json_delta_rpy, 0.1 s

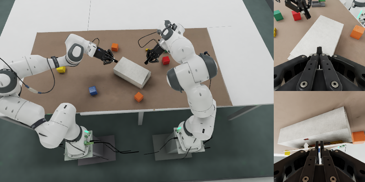R 476 -121 110, -33 66 -68, -90 -44 1, 7. L 468 105 154, -16 -82 -55, -98 20 -1, 1. Camera -234 -6 1111, 43 -3 -90, -5 -100 1

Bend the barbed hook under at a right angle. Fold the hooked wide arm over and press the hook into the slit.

{"right": {"position": {"x": -1.6, "y": 1.7, "z": -1.7}, "rotation": {"roll": -0.3, "pitch": 0.0, "yaw": 0.1}, "grip": 0.00}, "left": {"position": {"x": 0.5, "y": -0.1, "z": 0.2}, "grip": 0.00}}
